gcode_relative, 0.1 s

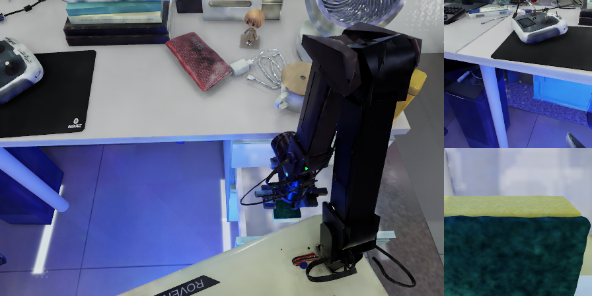R 158 -306 -146, -4 1 -100, -33 -94 0, 56. L 235 301 108, 98 5 -21, 4 -100 -6, 87. Camera -38 -58 597, 48 -19 -86, -37 -93 0

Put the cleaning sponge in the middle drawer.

T1 G91 G1 X1.6 Y0.0 Z-23.3 A0.1 B-0.3 C0.0 S49.3
